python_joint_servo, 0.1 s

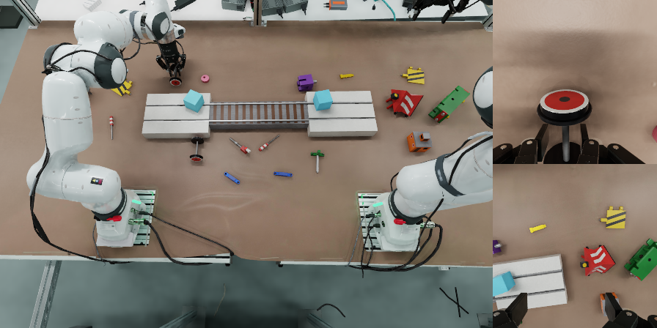R joints -2 -1 -2 -100 0 97 3, 549 -563 418, -5 1 -100, -13 -99 0, 88. L joints -7 50 -6 -80 0 115 -16, 643 382 34, -25 -2 -97, 6 -100 0, 38. Camera -248 14 1157, 36 2 -93, 1 -100 -2
right.servo_j([-0.030, -0.012, -0.041, -1.739, 0.002, 1.695, 0.059])
right.gripper.move(0.088)
left.servo_j([-0.115, 0.872, -0.097, -1.397, -0.001, 2.002, -0.279])
left.gripper.move(0.038)

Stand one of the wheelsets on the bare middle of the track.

left.servo_j([-0.111, 0.868, -0.101, -1.407, -0.008, 2.007, -0.277])
